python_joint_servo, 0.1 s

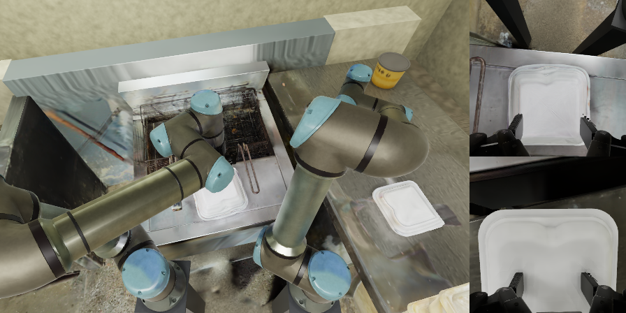R joints 62 -69 101 -121 -90 58, 577 -400 98, 0 1 -100, 100 8 0, 68. L joints 43 -107 123 -105 -94 -64, 319 70 203, -7 -2 -100, -30 95 0, 69. Camera -150 -7 982, 57 2 -82, 1 -100 -1
right.servo_j([1.082, -1.211, 1.756, -2.116, -1.572, 1.014])
right.gripper.move(0.068)
left.servo_j([0.748, -1.874, 2.142, -1.826, -1.639, -1.122])
left.gripper.move(0.069)

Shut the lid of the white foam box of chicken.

right.servo_j([1.082, -1.209, 1.759, -2.122, -1.571, 1.014])
right.gripper.move(0.069)
